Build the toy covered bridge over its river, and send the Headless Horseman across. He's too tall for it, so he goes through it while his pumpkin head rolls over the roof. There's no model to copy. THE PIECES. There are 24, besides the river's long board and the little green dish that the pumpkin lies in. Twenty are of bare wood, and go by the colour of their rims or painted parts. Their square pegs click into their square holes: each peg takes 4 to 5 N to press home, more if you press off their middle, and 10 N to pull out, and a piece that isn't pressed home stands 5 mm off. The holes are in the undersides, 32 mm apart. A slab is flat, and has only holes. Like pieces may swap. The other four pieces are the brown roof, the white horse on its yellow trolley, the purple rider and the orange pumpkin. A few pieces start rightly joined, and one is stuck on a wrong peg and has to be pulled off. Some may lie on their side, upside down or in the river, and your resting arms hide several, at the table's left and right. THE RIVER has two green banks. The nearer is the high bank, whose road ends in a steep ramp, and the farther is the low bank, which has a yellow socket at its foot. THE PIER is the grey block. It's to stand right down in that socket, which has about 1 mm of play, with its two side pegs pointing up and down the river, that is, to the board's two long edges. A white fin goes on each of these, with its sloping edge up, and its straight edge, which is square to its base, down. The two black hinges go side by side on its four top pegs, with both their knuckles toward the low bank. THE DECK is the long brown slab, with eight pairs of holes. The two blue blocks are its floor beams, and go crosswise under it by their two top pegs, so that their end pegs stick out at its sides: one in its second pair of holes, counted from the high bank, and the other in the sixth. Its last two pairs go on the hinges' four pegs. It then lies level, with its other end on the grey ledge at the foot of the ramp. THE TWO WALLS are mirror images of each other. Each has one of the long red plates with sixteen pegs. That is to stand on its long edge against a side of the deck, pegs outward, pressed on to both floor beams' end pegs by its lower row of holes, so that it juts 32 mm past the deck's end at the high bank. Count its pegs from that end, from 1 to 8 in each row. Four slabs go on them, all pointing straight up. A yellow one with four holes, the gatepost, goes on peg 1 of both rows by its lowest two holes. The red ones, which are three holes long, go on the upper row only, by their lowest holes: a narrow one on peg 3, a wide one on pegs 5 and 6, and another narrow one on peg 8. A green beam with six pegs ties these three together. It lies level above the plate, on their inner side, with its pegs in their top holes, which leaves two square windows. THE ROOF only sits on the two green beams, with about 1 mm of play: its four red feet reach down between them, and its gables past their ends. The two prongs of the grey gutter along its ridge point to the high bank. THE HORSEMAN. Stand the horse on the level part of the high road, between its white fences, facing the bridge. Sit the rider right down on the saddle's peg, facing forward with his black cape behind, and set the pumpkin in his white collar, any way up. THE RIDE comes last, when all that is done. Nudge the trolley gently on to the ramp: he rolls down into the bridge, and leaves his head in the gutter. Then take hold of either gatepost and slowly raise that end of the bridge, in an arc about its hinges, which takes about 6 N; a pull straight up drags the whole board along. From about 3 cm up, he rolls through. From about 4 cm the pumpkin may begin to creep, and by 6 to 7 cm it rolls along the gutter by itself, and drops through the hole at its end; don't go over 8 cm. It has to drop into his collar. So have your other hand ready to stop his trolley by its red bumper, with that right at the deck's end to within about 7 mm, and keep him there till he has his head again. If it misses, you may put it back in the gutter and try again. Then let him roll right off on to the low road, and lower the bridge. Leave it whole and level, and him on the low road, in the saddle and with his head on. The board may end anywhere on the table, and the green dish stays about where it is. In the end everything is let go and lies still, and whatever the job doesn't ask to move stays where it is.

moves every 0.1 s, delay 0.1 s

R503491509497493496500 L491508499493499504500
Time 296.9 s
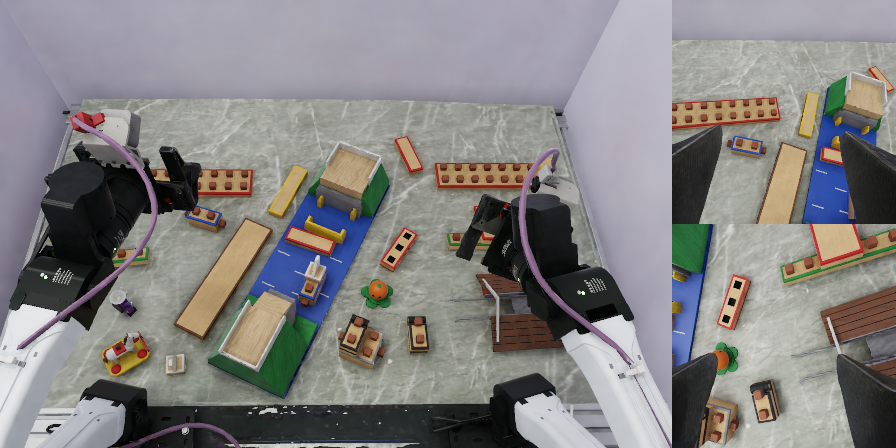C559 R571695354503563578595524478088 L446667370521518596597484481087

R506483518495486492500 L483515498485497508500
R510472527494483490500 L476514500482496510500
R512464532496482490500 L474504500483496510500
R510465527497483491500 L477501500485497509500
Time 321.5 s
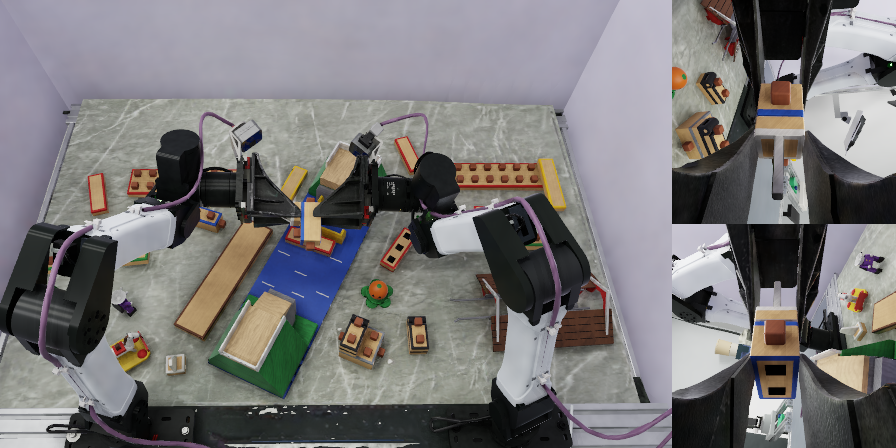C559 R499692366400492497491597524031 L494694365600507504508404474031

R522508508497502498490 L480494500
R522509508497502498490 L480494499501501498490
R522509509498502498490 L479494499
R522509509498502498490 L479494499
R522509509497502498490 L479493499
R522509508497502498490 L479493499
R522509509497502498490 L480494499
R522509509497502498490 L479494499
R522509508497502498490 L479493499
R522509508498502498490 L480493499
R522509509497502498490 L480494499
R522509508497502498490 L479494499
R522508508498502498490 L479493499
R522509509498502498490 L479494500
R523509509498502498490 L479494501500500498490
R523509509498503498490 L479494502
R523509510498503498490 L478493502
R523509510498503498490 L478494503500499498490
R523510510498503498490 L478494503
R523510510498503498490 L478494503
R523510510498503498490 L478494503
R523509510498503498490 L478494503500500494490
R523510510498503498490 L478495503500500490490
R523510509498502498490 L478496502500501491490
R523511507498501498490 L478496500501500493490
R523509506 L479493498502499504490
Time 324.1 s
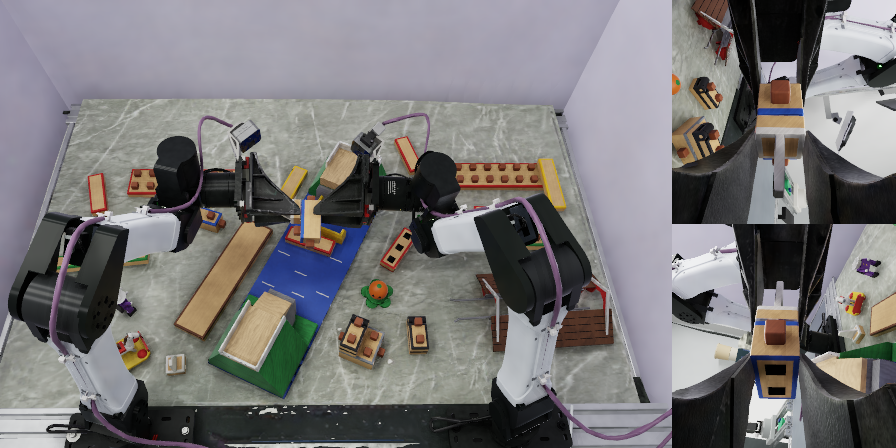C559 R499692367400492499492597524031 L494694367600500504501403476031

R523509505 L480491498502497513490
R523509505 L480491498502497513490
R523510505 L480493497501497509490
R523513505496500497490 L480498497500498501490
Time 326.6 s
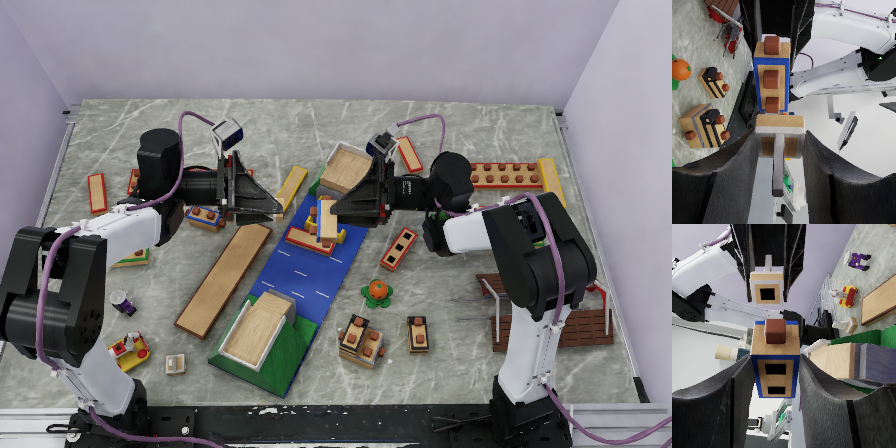C559 R506695369400494499494597522031 L485695366599507508509402481031

L473513497485482508490
L475514497484480510490
L475517498483479511490
L474519499482479511490
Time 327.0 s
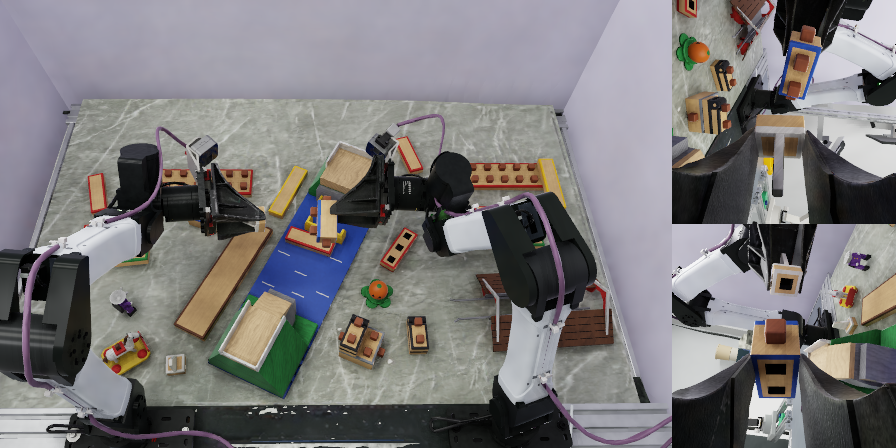C559 R506695369400494499494597522031 L477699364596517522517402500031

L473520499482479512490
L472521498482479512490
L472521497482479513490
L472522496482480513490
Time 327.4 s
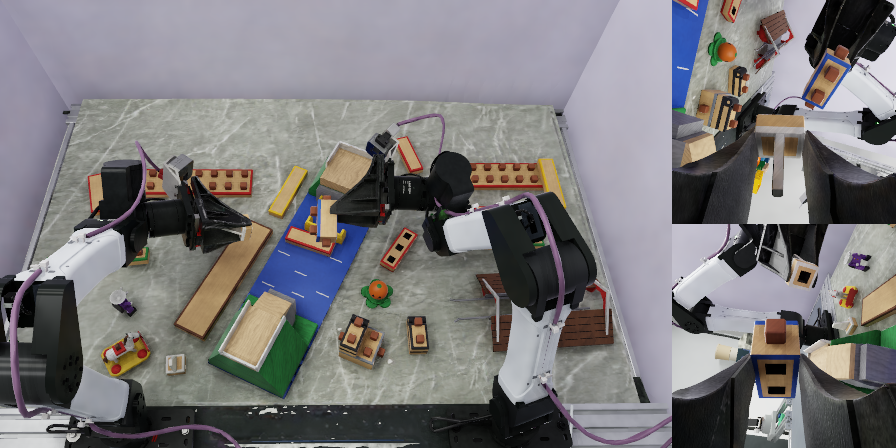C559 R506695369400494499494597522031 L470704363588531536525406522031

L471522495481480513490
L471523495480480513490
L470523494480480513490
L471523493480480513490
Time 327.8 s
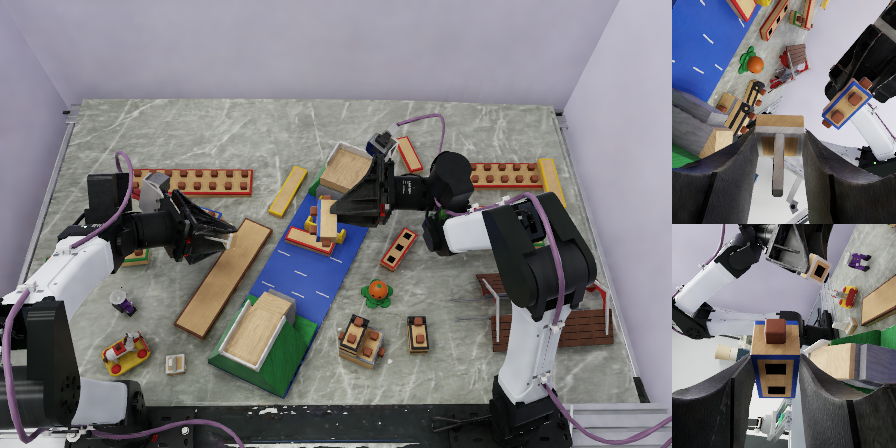C559 R506695369400494499494597522031 L463710362577548543530414542031

L470522493480480514490
L470522493480480514490
L469521493479480514490
L468519494480480515490
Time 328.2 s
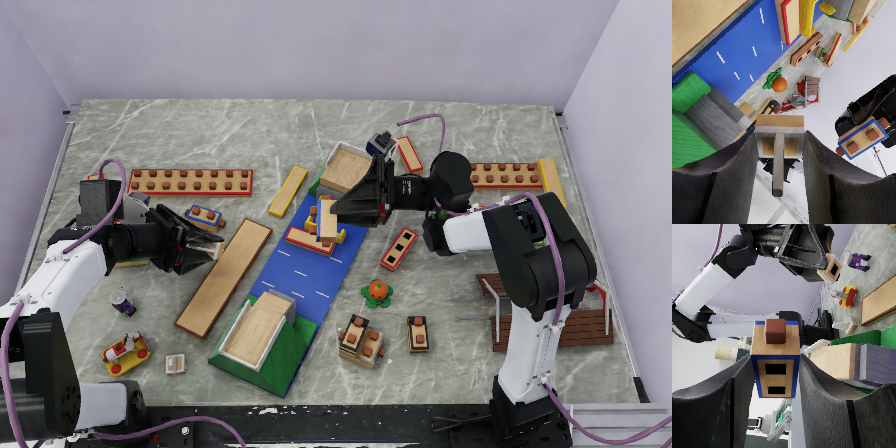C559 R506695369400494499494597522031 L456717359562565544531428563031

L467516495481480515490
L466513497482481516490
L466512499483481517490
L465513498482481517490
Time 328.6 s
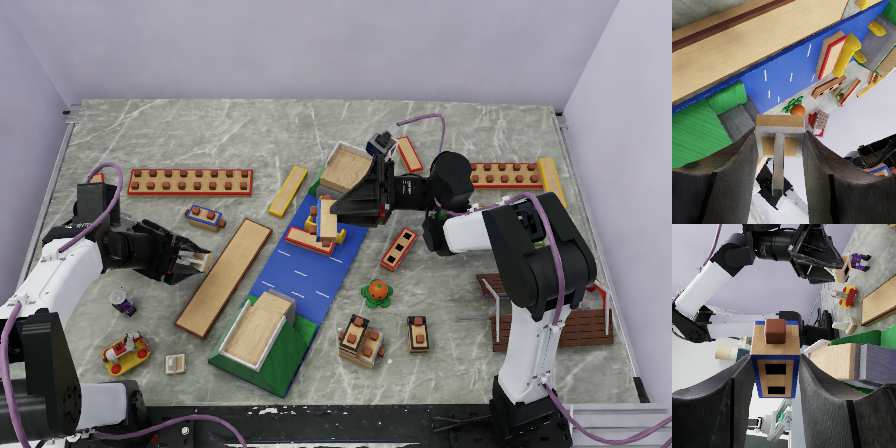C559 R506695369400494499494597522031 L449723357546580539528445579031

L465517497481481517490
L465519495480482517490
L464518494480482518490
L464517494481483519490
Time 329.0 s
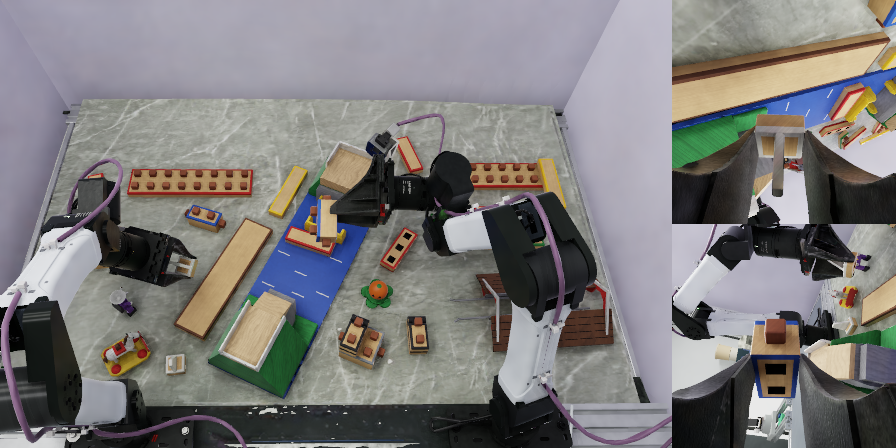C559 R506695369400494499494597522031 L441729356529591529523464591031

L463516494481483519490
L463516494481484520490
L464516496482485519490
L467513497484487518490
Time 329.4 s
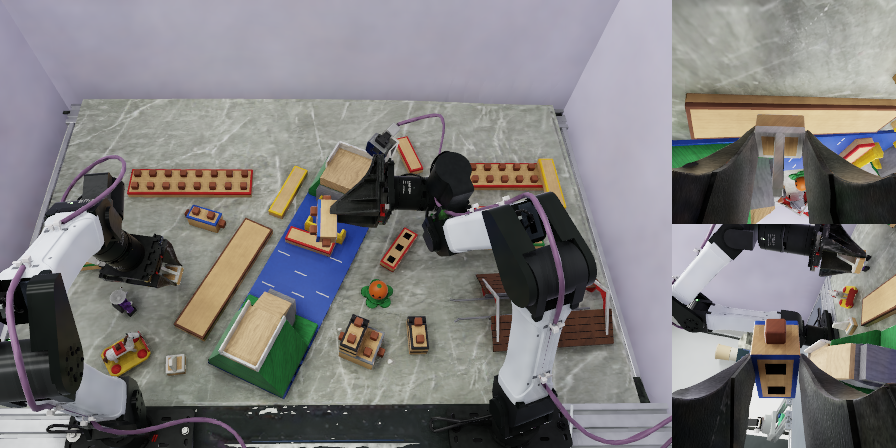C559 R506695369400494499494597522031 L434735355512598514514484598031

L472509498488489515490
L479507497491492512490
L485507497494495509490
L489506497495496507490
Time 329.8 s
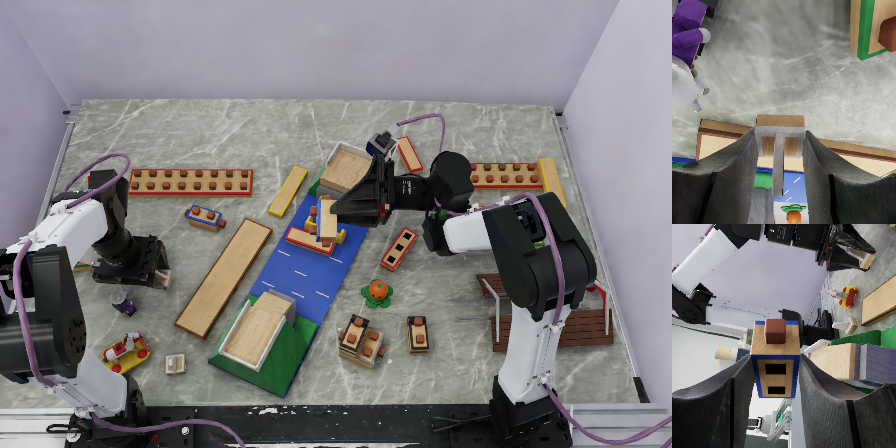C559 R506695369400494499494597522031 L429739354502600506509494599031

L491506498496497505490
L492507498496498505490
L492507499497498504490
L493508498497498504490
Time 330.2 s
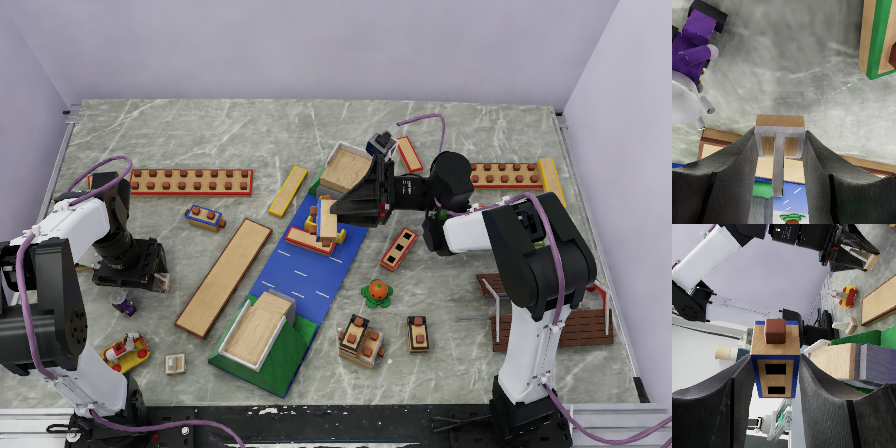C559 R506695369400494499494597522031 L428741354501600503508497600031

L493506498497498504490
L493504497497498504490
L493503496497499504490
L493502496498499504490
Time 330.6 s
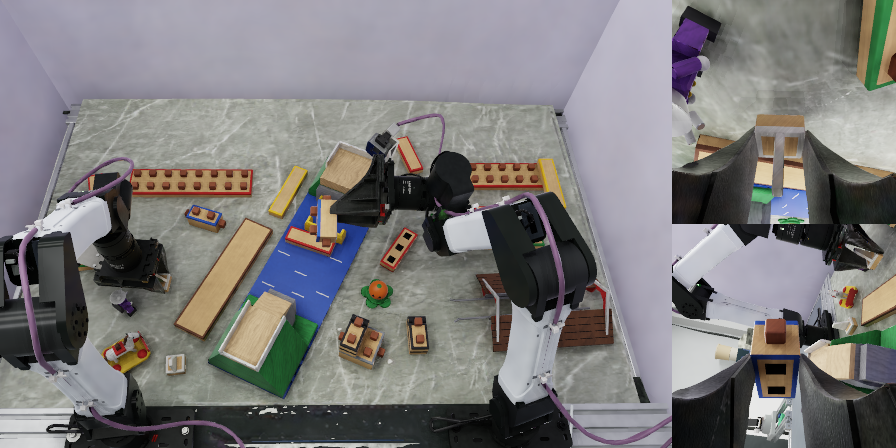C559 R506695369400494499494597522031 L428742355501600502507498600031

L493501495498499504490
L495501496498499504490
L496501496498499503490
L498500496
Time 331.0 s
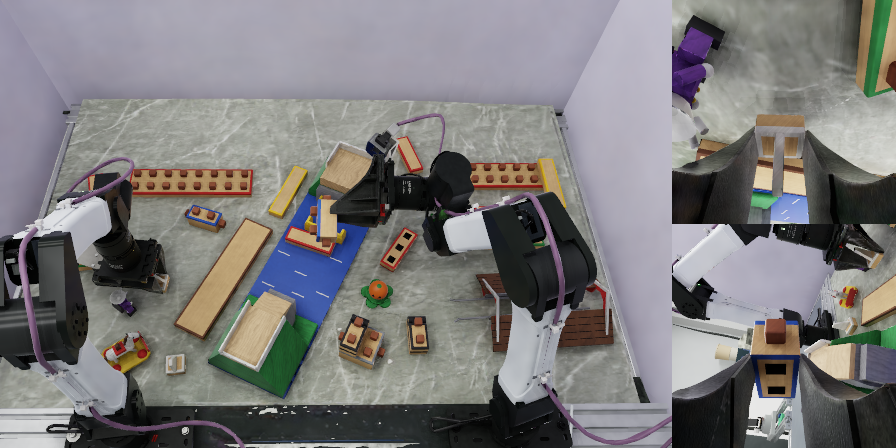C559 R506695369400494499494597523031 L427743355497600502507498600031

L500500497
L501500497
L501500498
L502500498
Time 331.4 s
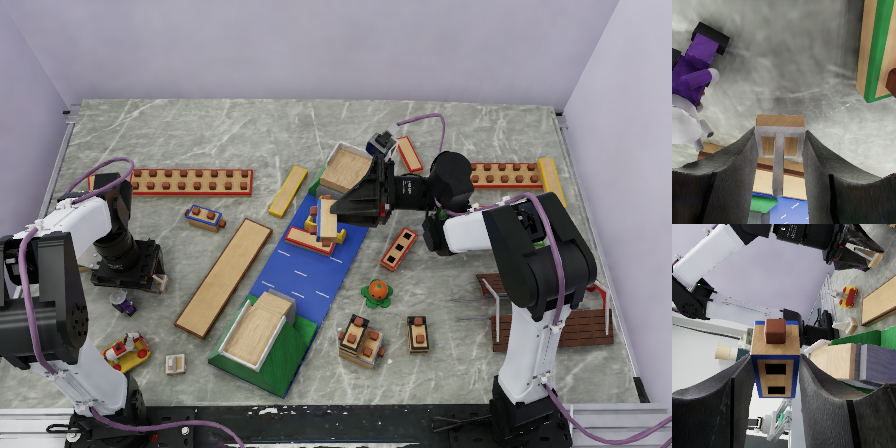C559 R506695369400494499494597523031 L426743354496600501506499600031

L502500499
L501500499
hold
hold
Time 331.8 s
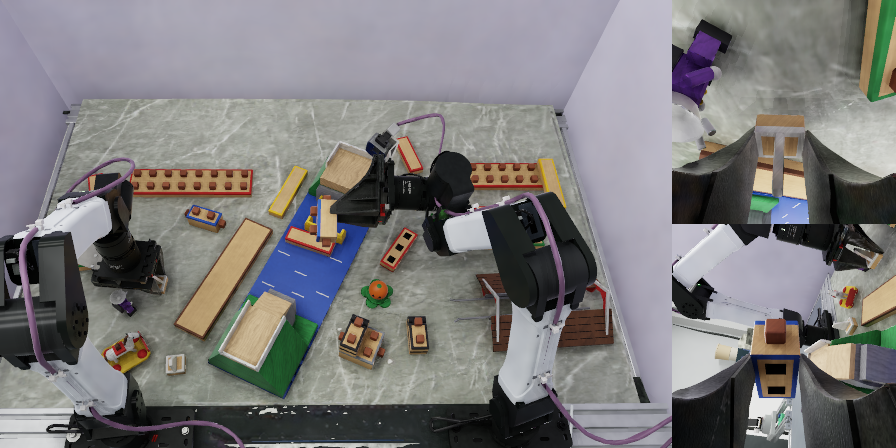C559 R506695369400494499494597523031 L426743354496600501506499600031

hold
R504500500505500501490 L500504499
R508500499511501501490 L499509498500501500490
R500499498519501502490 L499511499
R491498496525501502490 L499510502
R483497494528501503490 L498506505
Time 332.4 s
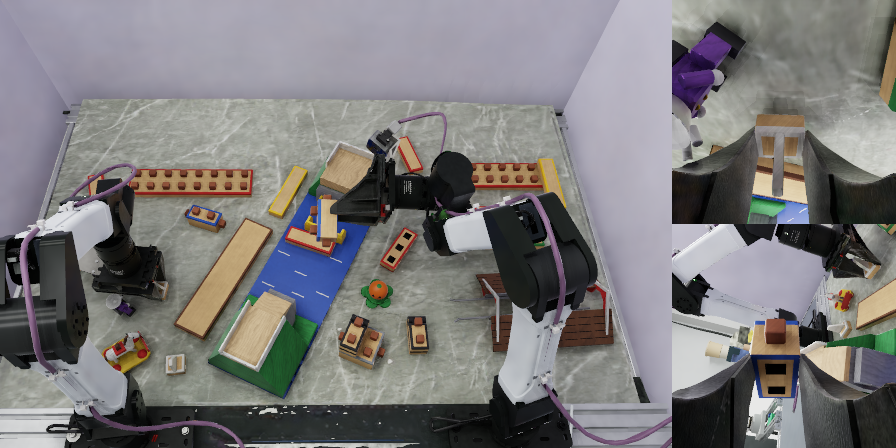C559 R506694369400493499493594534031 L427745351497600498506502600031

R478495494529501503490 L498503506
R474493494529501504490 L498502506502501500514
R475492496529502504490 L498501506502501500510
R478492497524502504490 L498501505501501500509
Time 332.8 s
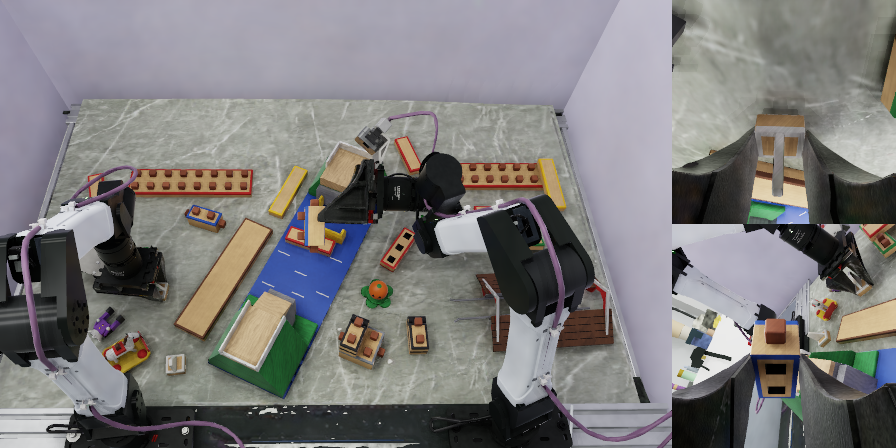C559 R499692365401491494489582556031 L427746352497600499506501600041

R481493496519502504490 L498501504
R487496499512502503490 L499500504
R493499501507502502490 L499499504
R497499504504503501490 L499488503
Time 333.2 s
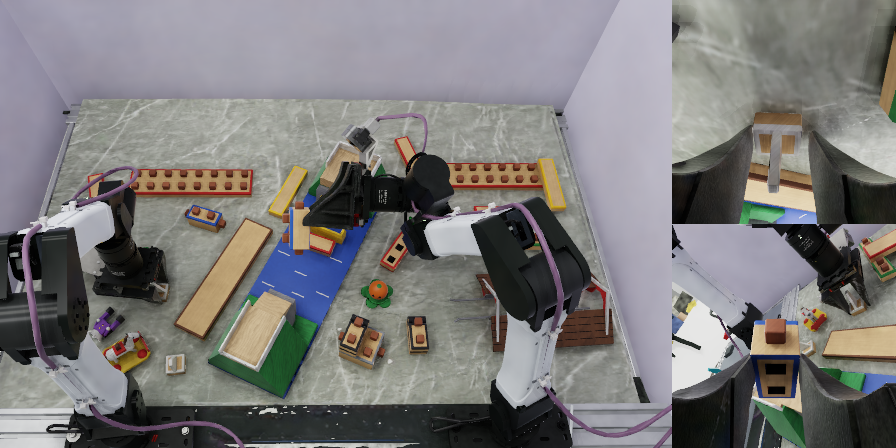C559 R495691363401489492487572568031 L426746352497600499507501600040

R498499504502503501490 L500477503
R498499504 L500469504
R498499503 L501465502
R498500502 L501466499
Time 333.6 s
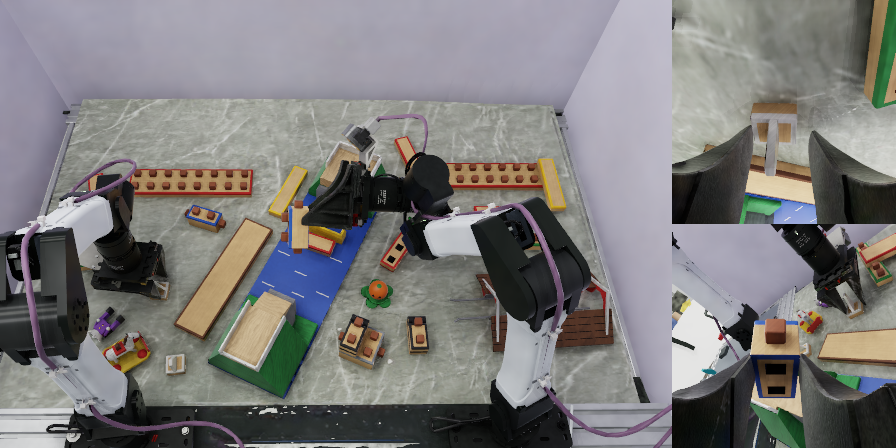C559 R494691364401489493487571569031 L426742354496600500508500600040

L501474496
L501478495
L501481496
L501480497
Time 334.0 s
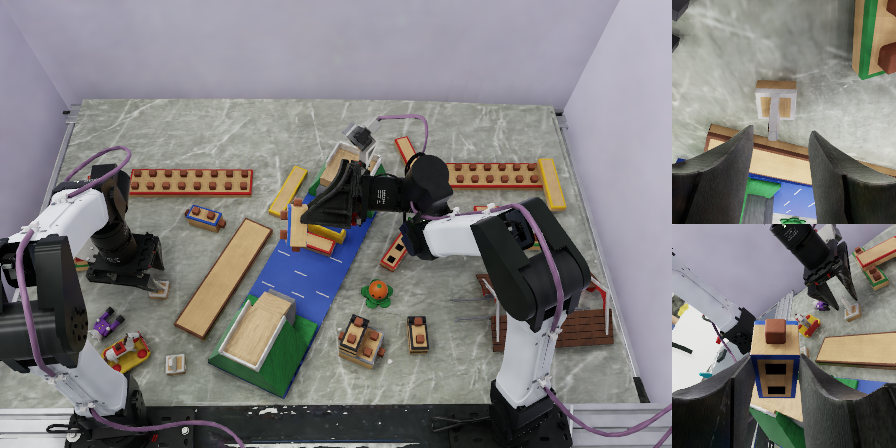C559 R494691364401488495488571570031 L426737354497600499508502600040

L501479499
L501478499
L501479499
L501480500
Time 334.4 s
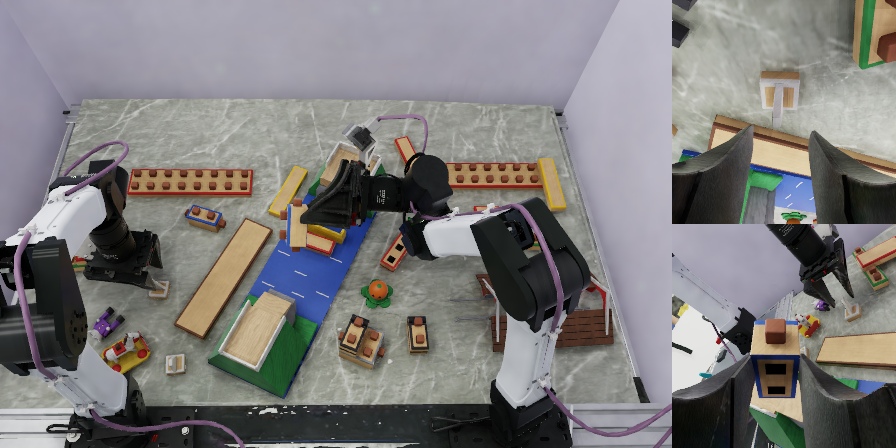C559 R494691364401488495488571570031 L426734354497600499508502600040

L501483499
L501486499
L501488499
L501489500
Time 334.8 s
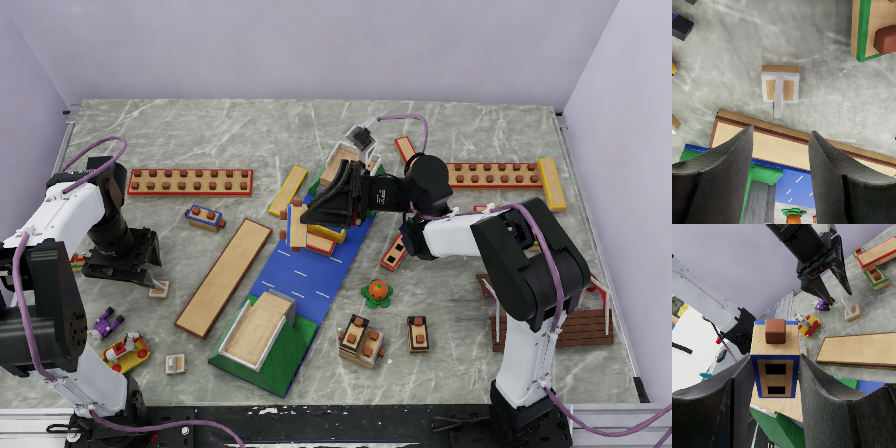C559 R494691364401488495488571570031 L426733354497600498508502600040

L501489500
L501490501
L501493500
L501498500
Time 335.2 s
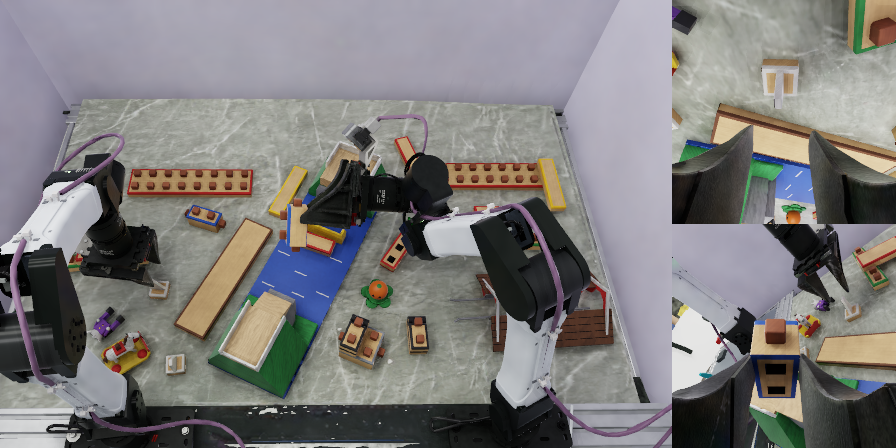C559 R494691364401488495488571570031 L426730354496600501508500600040

hold
hold
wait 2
L501490501
L501479501
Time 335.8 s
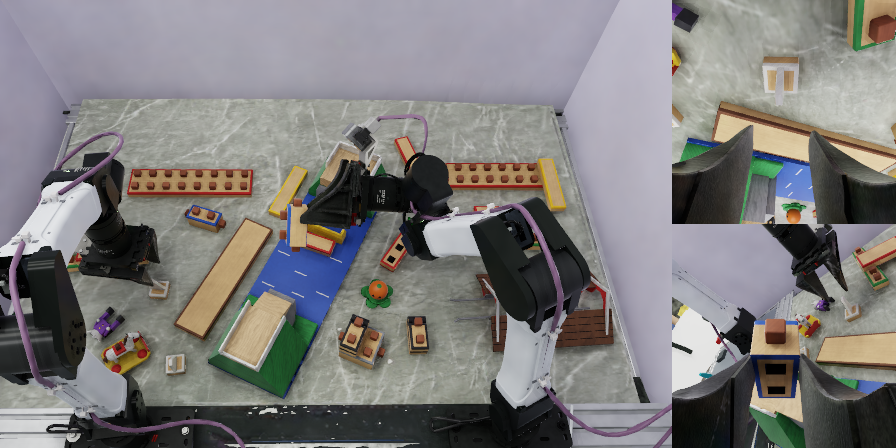C559 R494691364401488495488571570031 L426729354496600500508500600040

L506478500500507496519
L512482497500515491519
L518488493499522488514
L520489493500527485500
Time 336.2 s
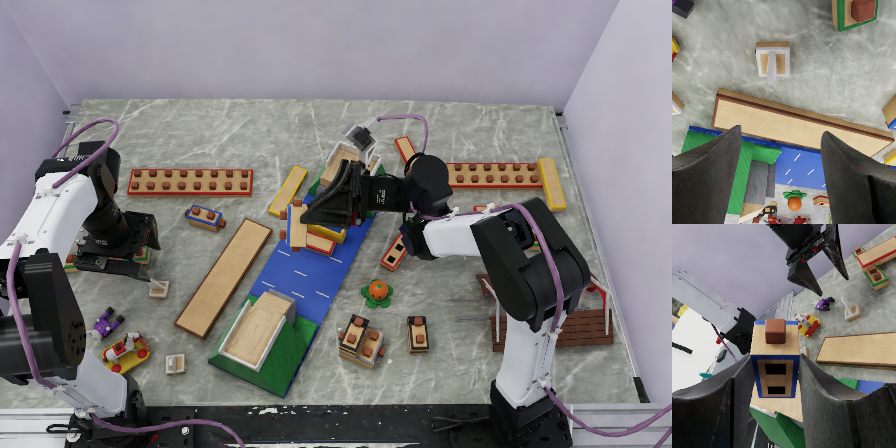C559 R494691364401488495488571570031 L428724354501600501515499599059

L520489496502528485500
L520490498502529484500
L520491498502528485500
L519492499502528484500
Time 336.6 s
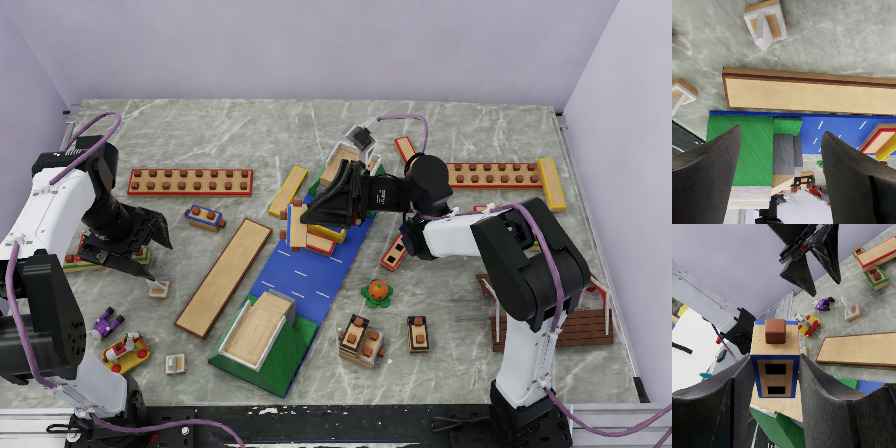C559 R494691364401488495488571570031 L433719355514599503538492592059

L520493499503528484500
L520493498504528484500
L521493499505528484500
L521492499506528484500
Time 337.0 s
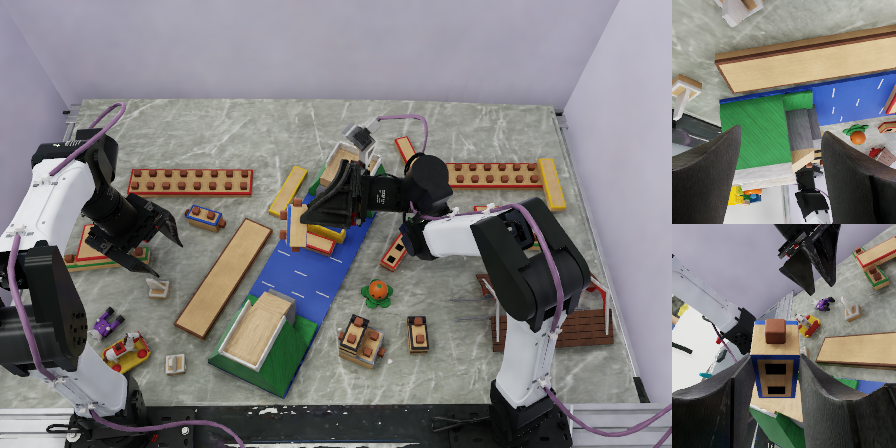C559 R494691364401488495488571570031 L437717355526597502557483581059

L522492500507528483500
L522491500508527483500
L523491500509527483500
L523491500509527482500
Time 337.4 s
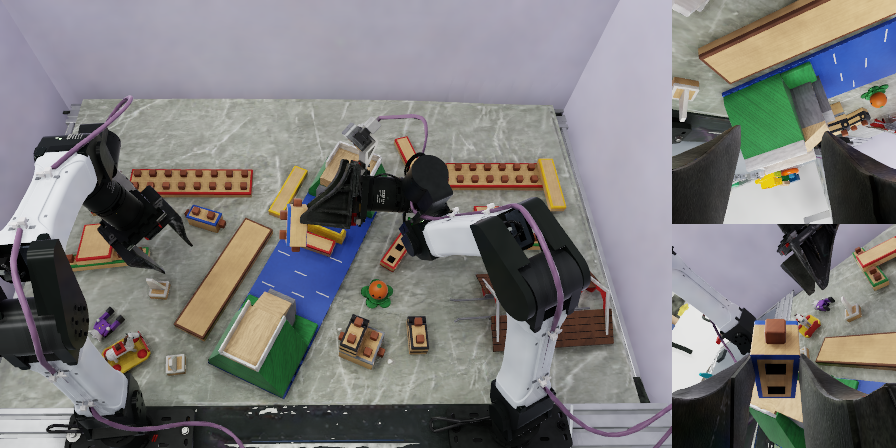C559 R494691364401488495488571570031 L441714355538592501571470564059

L524490501510527482500
L523490501510526482500
L523490501511525481500
L523489501512525481500
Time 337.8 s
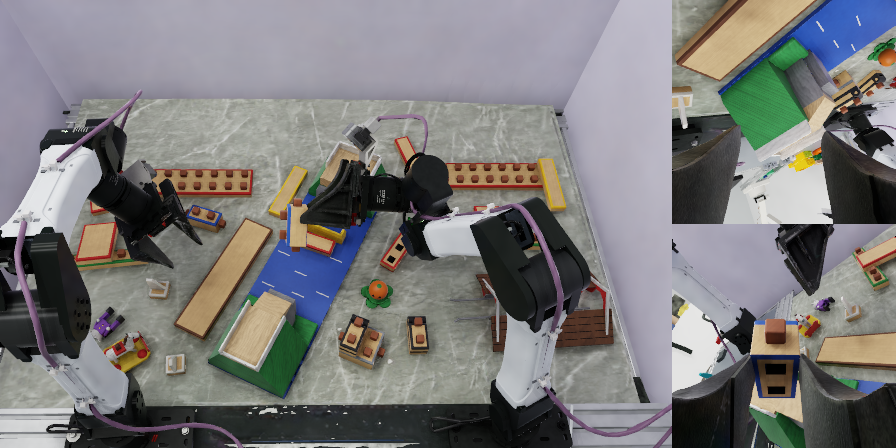C559 R494691364401488495488571570031 L446711356550587499578455544059

L524489501513524481500
L524489501514524481500
L524488501515524480500
L524488502515523480500
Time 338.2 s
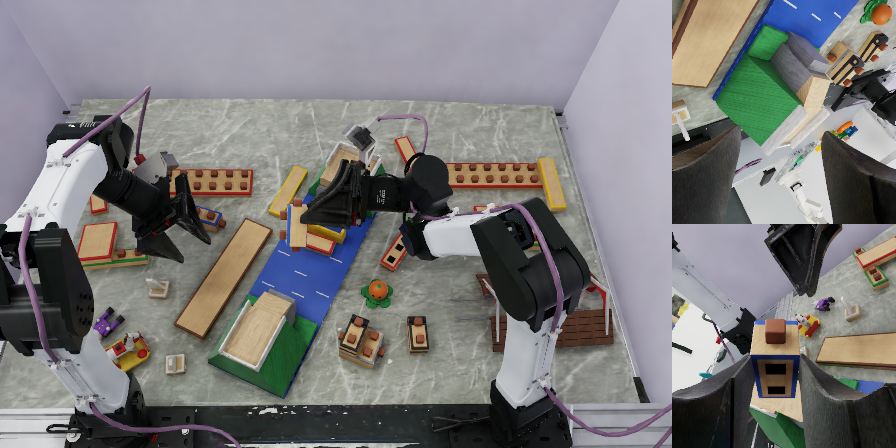C559 R494691364401488494488571570031 L451708357561580498578441521059

L524488502515522479500
L524488502516522479500
L524487502517521478500
L524486503518520478500
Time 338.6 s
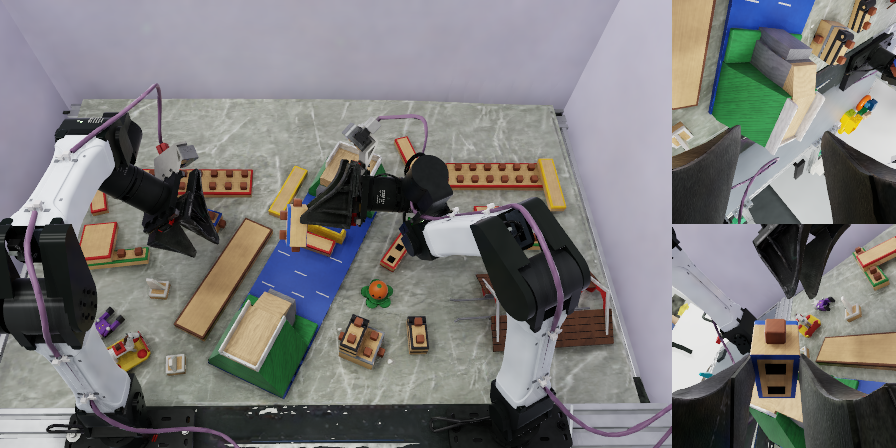C559 R494691364401488494488571570031 L456706357570571495571429497059

L525486503518519478500
L525485503519519478500
L525485503519518478500
L525485504519517477500
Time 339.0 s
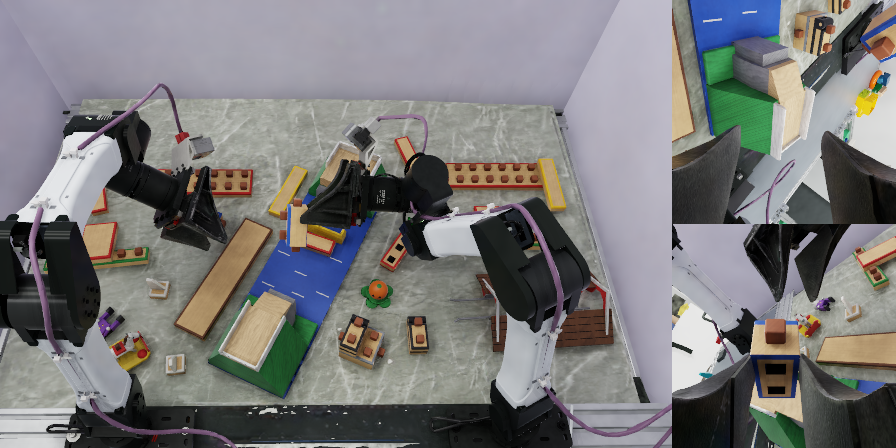C559 R494691364401488494488571570031 L462703358579561493557423474059

L524484504520516477500
L525484504520515476500
L525484504521514476500
L525483505521513476500
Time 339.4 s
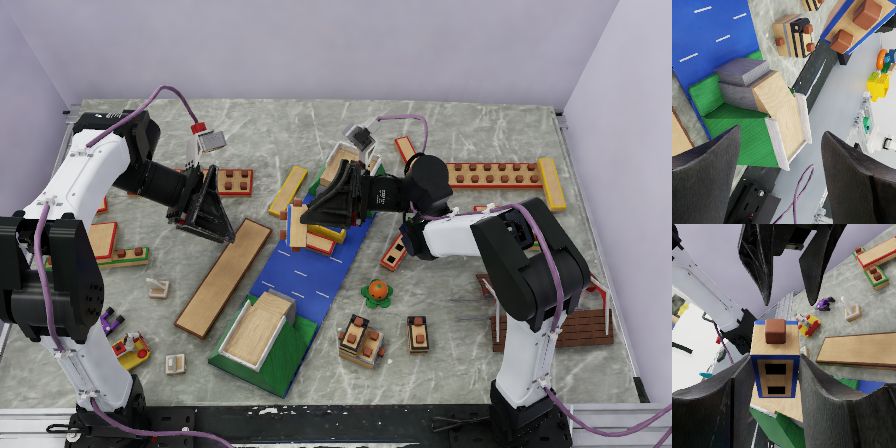C559 R494691364401488494488571570031 L467700358586550490540422452059

L524483506521512476500
L524483508521511476500
L524487508518508479500
L523490507514505482500
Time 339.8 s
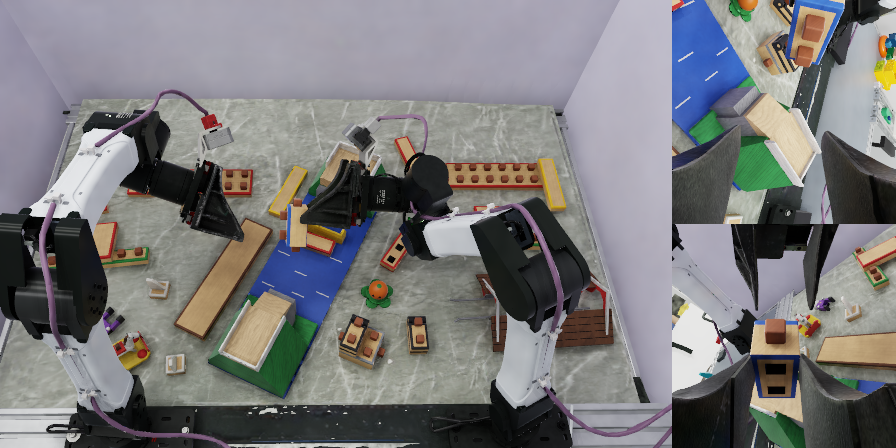C559 R494691364401488494488571570031 L473696359592538488522427436059

L521493506510503485500
L516495504507502488500
L513494500504501490500
L512494497502501492500
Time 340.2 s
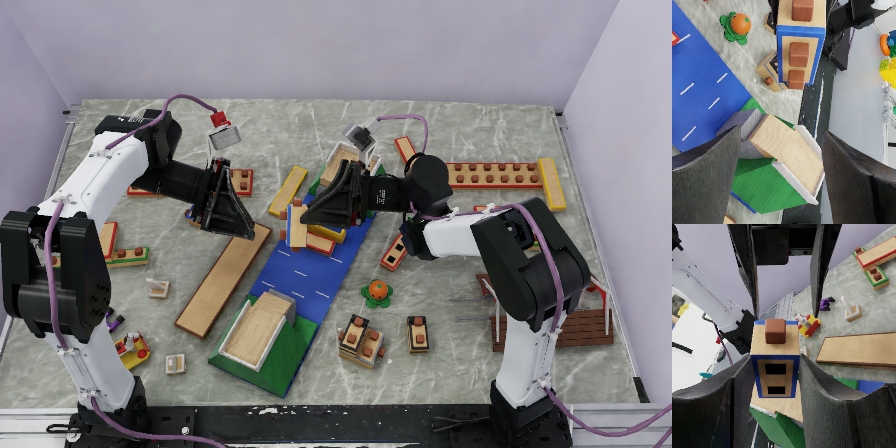C559 R494691364401488494488571570031 L477697361593534488516431429059

L512495494500501493500
L513494493500501493500
L511493494500501493500
L508493495500501493500
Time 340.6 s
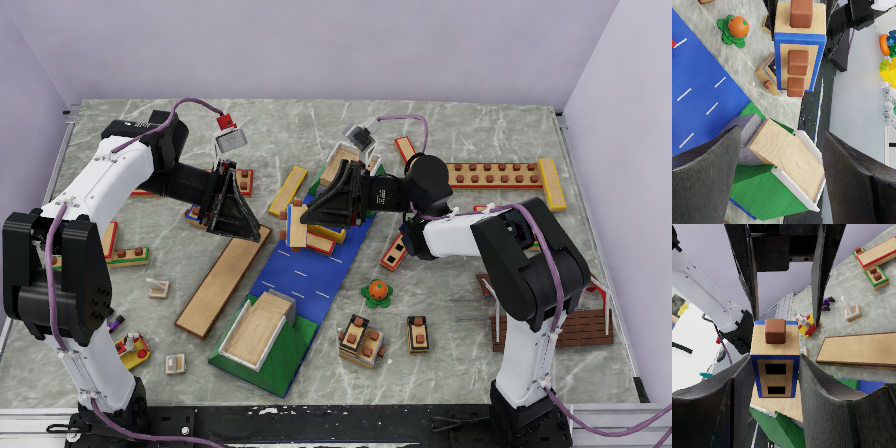C559 R494691364401488494488571570031 L479698360593533487515430430059

L506492497501500493500
L505492497501500493500
L505492497501500493500
L505492497501501493500
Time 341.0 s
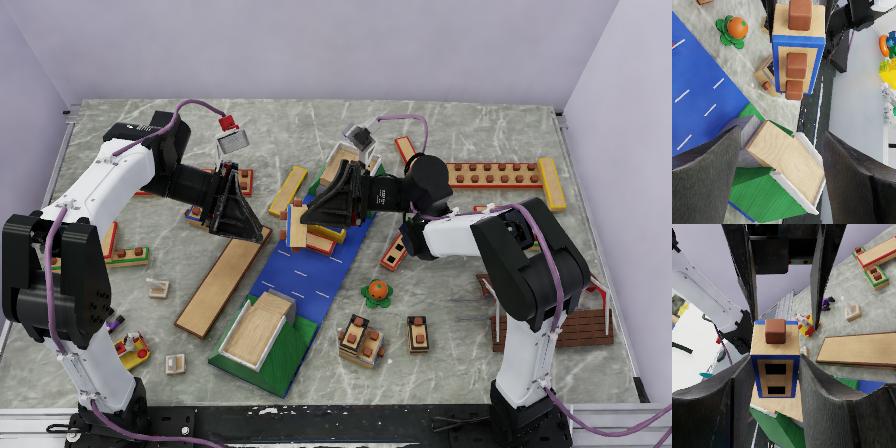C559 R494691364401488494488571570031 L479698360594533488515430430059

L504493497500501494500
L503495498500501495500
L502497499500501497500
hold
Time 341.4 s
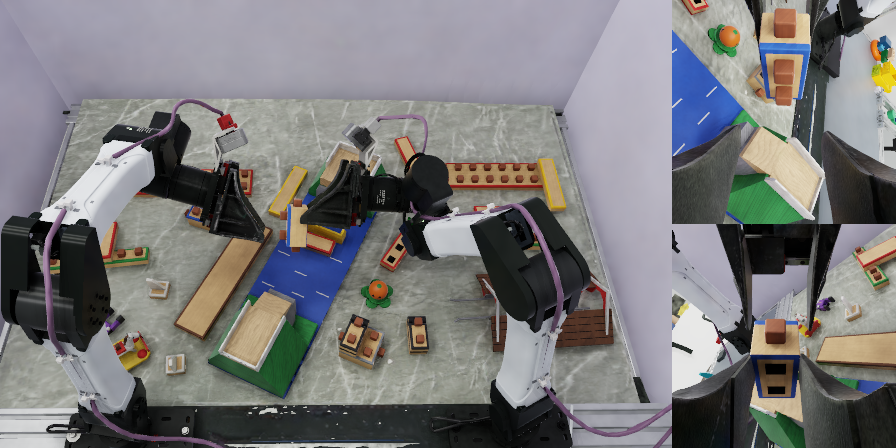C559 R494691364401488494488571570031 L480696359595528487511429430059

hold
hold
hold
hold
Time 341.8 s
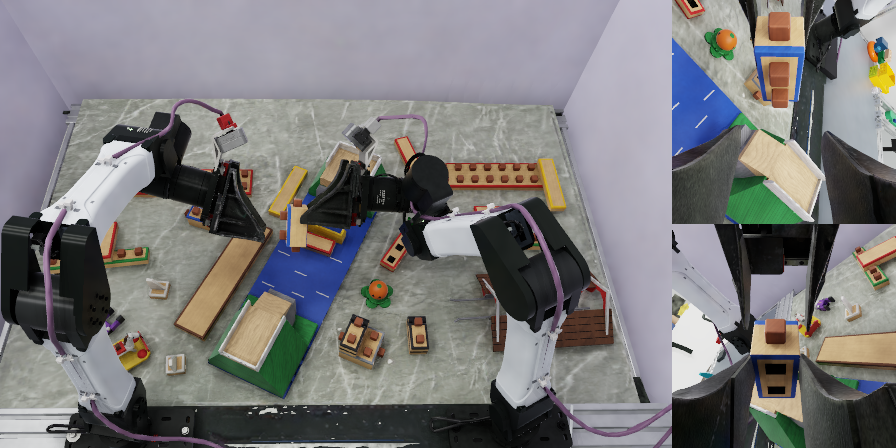C559 R494691364401488494488571570031 L481696359595527487510430429059

L503503499
L507505498498501500500
L511506497
L514506498
